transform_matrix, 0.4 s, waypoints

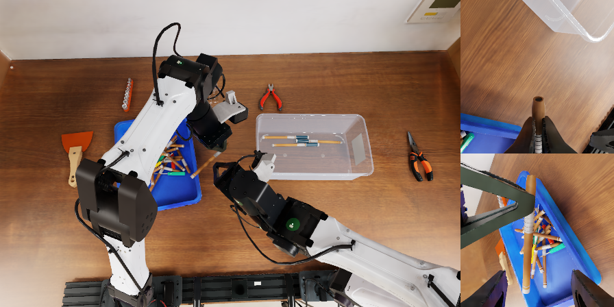R 263 37 174, 66 48 -57, -32 -51 -80, 47. L 333 40 164, -21 -32 -92, -73 -57 37, 6. Camera 67 30 794, 37 -2 -93, -3 -100 1
right matrix: 0.678 -0.322 0.661 0.263 -0.712 -0.510 0.483 0.037 0.182 -0.798 -0.575 0.174; gripper: 0.047
left matrix: 0.646 -0.732 -0.214 0.333 -0.754 -0.571 -0.324 0.040 0.115 0.371 -0.921 0.164; gripper: 0.006

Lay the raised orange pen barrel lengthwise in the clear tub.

right matrix: 0.647 -0.322 0.691 0.298 -0.751 -0.427 0.504 0.066 0.133 -0.845 -0.518 0.154; gripper: 0.046
left matrix: 0.645 -0.734 -0.214 0.333 -0.755 -0.570 -0.324 0.040 0.116 0.371 -0.921 0.164; gripper: 0.000
